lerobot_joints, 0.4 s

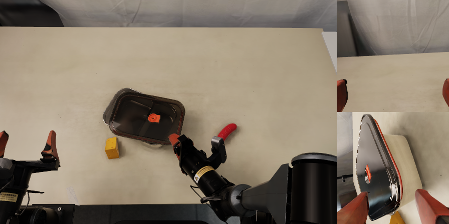R joints 76 98 -12 46 -55 84, 201 -61 89, 75 46 -48, -41 -25 -88, 53. L joints 2 -1 1 2 12 0, 181 295 215, 99 2 -11, 1 -100 -6, 102. Camera -16 -34 738, 45 0 -90, -1 -100 0
{"right_j1.pos": 76.2, "right_j2.pos": 97.8, "right_j3.pos": -12.5, "right_j4.pos": 46.5, "right_j5.pos": -54.7, "right_j6.pos": 84.2, "right_grip.pos": 51, "left_j1.pos": 2.5, "left_j2.pos": -1.2, "left_j3.pos": 1.0, "left_j4.pos": 1.5, "left_j5.pos": 12.3, "left_j6.pos": 0.5, "left_grip.pos": 99}

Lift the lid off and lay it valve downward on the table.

{"right_j1.pos": 68.7, "right_j2.pos": 104.9, "right_j3.pos": -16.4, "right_j4.pos": 35.5, "right_j5.pos": -56.8, "right_j6.pos": 88.5, "right_grip.pos": 51, "left_j1.pos": 2.5, "left_j2.pos": -1.2, "left_j3.pos": 1.0, "left_j4.pos": 1.5, "left_j5.pos": 12.3, "left_j6.pos": 0.5, "left_grip.pos": 100}
